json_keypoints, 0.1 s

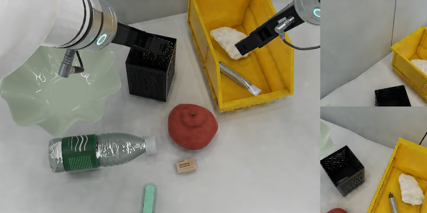R 496 -191 192, 41 13 -90, 44 -90 7, 61. L 510 -4 222, 46 -35 -82, -61 -79 0, 61. Camera 165 35 666, 46 -10 -88, -22 -98 0
{"right": {"points": [446.8, -207.1, 299.8, 478.4, -155.1, 188.8, 513.9, -227.5, 194.3]}, "left": {"points": [454.7, 37.8, 320.0, 485.3, -36.2, 221.9, 534.5, 27.8, 222.2]}}

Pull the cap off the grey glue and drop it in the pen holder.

{"done": true}
